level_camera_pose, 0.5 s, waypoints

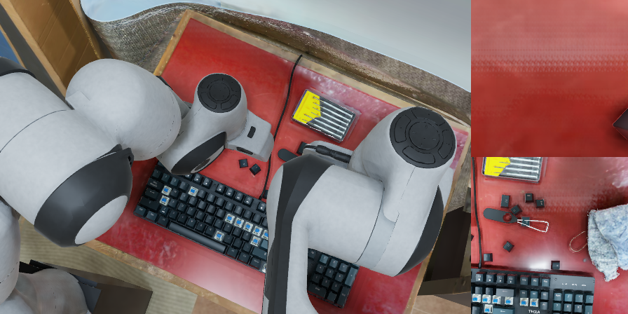R 185 863 165, -2 100 0, 94 2 -34, 78. L -26 1152 319, 0 100 0, 92 0 -39, 23. Camera 1166, 0 97 24, 100 0 0
R546716291498600500594502466078 L494788330500600500592500461023

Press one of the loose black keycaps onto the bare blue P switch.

L493787329500600500592500461025
